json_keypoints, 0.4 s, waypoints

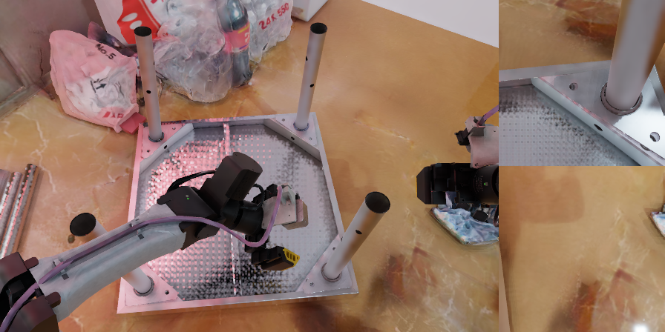R 276 -359 304, 45 0 -89, -1 -100 -1, 94. L 239 -86 197, -4 -82 -57, -100 3 2, 93. Camera -17 -5 831, 54 0 -84, 0 -100 0
{"right": {"points": [222.4, -359.3, 410.9, 277.2, -301.8, 304.4, 275.7, -415.8, 303.2]}, "left": {"points": [243.7, 11.8, 265.6, 182.4, -84.3, 197.7, 295.4, -88.3, 195.5]}}

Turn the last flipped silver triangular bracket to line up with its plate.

{"done": true}
